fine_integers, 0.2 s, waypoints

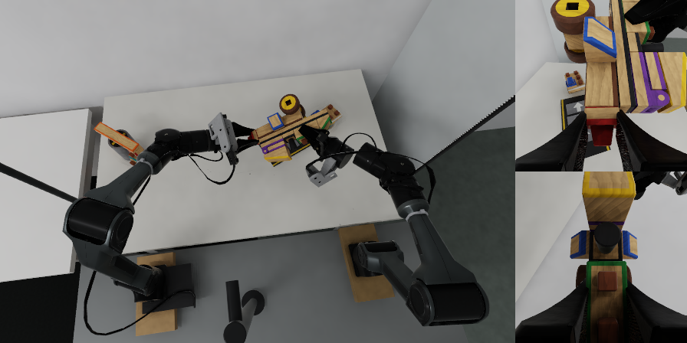R 306 -154 260, 76 62 -19, -9 39 91, 31. L 332 -11 213, 17 -92 -35, -98 -17 -1, 31. Camera -46 -5 908, 37 -2 -93, -9 -100 -2
30623,-15402,25991,5007,19171,13180,3119,33166,-1059,21278,16116,-13670,11353,3072

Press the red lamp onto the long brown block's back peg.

31163,-15986,26108,5274,19017,13000,0,33428,-920,20658,16405,-13464,11196,0
